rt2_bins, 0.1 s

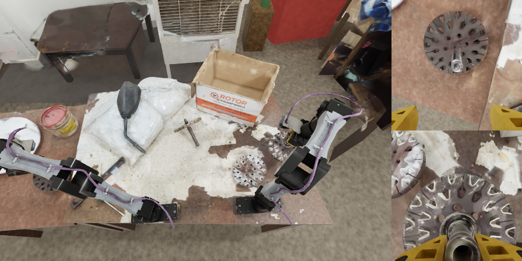R 219 -365 208, 20 27 -94, 86 -51 4, 18. L 185 687 199, 20 27 -94, 20 -95 -23, 56. Camera -146 46 976, 49 -3 -87, -8 -100 -2

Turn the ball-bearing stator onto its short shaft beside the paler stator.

0 120 121 126 125 128 118 248 128 128 128 128 128 128 103
